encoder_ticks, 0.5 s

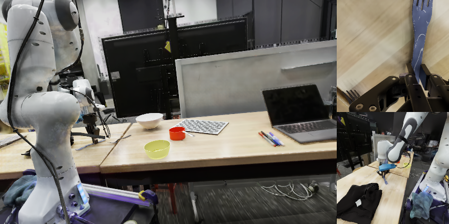R joints 3 10 23 -146 -10 154 59, 405 209 13, -1 -1 -100, 42 91 -1, 16. Camera -394 -567 395, 90 35 -25, 33 -93 -12
2077,2163,2315,391,1940,3806,2724,16

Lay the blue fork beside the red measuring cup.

2071,2153,2326,392,1959,3805,2716,0
